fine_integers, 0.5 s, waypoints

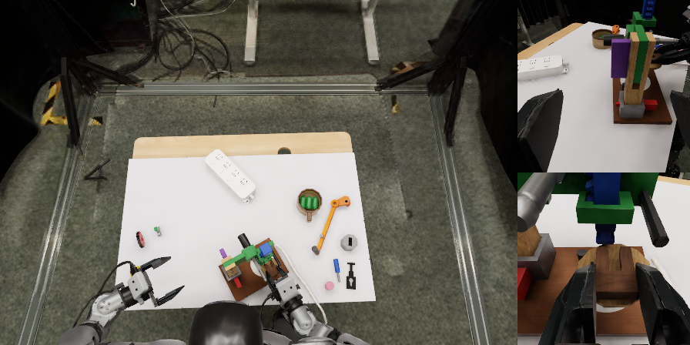R 206 -80 104, 83 45 -32, 47 -88 -2, 28. L 193 183 220, 47 -85 -23, -88 -48 -1, 78. Camera 65 -42 1196, 38 0 -92, -3 -100 -1
20582,-8001,10354,-22744,-5474,-16218,2779,19300,18265,21952,17820,-10625,14121,7763

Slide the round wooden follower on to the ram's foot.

20435,-7086,11017,-22715,-5194,-15819,0,18990,18385,21680,17942,-10600,13947,7816
